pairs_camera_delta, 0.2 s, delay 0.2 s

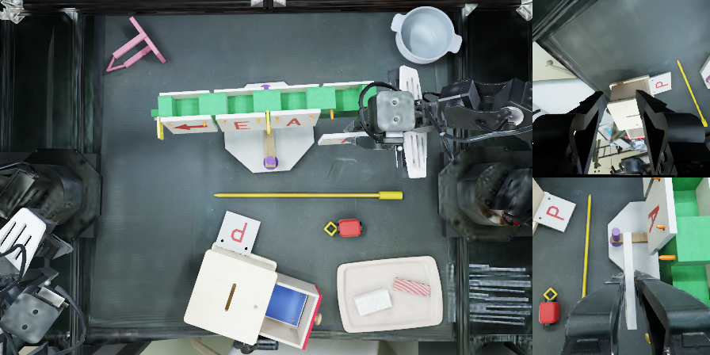R 133 -67 594, -69 7 72, -6 -100 4, 7. L -309 123 567, 22 18 96, 55 -83 3, 31. Camera 862, -1 -4 -100

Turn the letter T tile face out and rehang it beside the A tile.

R: position x=+1 y=-1 z=+7 rotation rx=-0.4 ry=+0.5 rz=+0.4 grip=-7 | L: position x=+3 y=+3 z=+4 rotation rx=+0.3 ry=-1.0 rz=-0.2 grip=+1
